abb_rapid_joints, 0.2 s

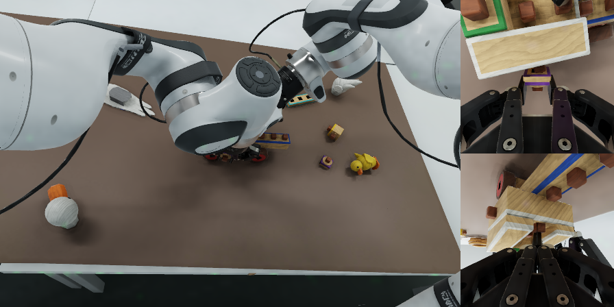R joints 6 17 4 -111 48 97 47, 470 -126 131, -45 67 -59, -84 -55 1, 0. L joints -47 15 -13 -114 18 134 -57, 389 -88 87, 19 -1 -98, -18 -98 -2, 31. Camera 8 11 714, 52 -15 -84, -2 -99 16
T_ROB_R: MoveAbsJ [5.8,16.9,3.9,-110.7,48.0,96.7,46.9], vmax, fine, tool0;
T_ROB_R: g_MoveTo 0.0;
T_ROB_L: MoveAbsJ [-46.8,14.5,-12.7,-113.9,17.6,134.0,-56.6], vmax, fine, tool0;
T_ROB_L: g_MoveTo 30.9;

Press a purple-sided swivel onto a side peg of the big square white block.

T_ROB_R: MoveAbsJ [6.4,19.0,3.8,-111.3,46.5,99.4,45.4], vmax, fine, tool0;
T_ROB_L: MoveAbsJ [-46.8,16.1,-12.7,-109.9,15.2,130.4,-56.8], vmax, fine, tool0;
T_ROB_L: g_MoveTo 0.0;
